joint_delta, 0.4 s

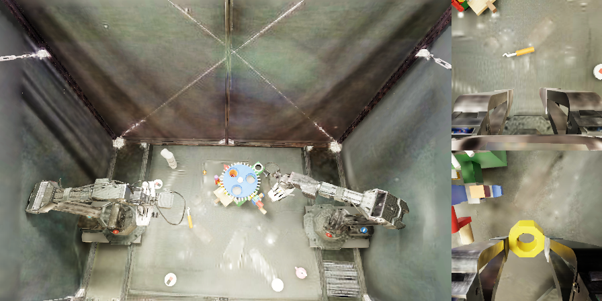R joints -29 -17 42 0 60 24, 122 -242 119, 4 7 -100, 60 -80 -3, 36. L joints 0 -38 27 0 84 0, 3 255 275, 0 -29 -96, -100 0 0, 30. Camera -223 0 1250, 44 0 -90, 2 -100 1

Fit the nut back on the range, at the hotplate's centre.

R517549406503537174464 L500500500500500500499
